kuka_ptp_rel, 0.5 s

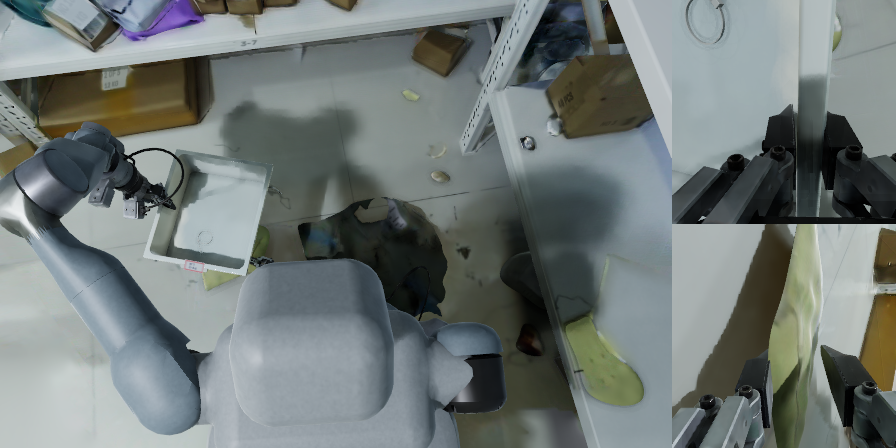R joints -55 83 -26 61 -85 9 -1, 367 205 60, 43 74 -51, 26 44 86, 32. L joints -46 -55 148 -67 57 -33 -41, 471 373 262, -8 -32 -95, 24 91 -33, 12. Camera -40 -23 1554, 32 -1 -95, -7 -100 -1

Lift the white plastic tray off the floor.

R: PTP_REL {A1 2.36, A2 0.02, A3 -4.60, A4 -3.96, A5 3.25, A6 -2.38, A7 2.95}
R: GRIP(75.0)
L: GRIP(0.0)
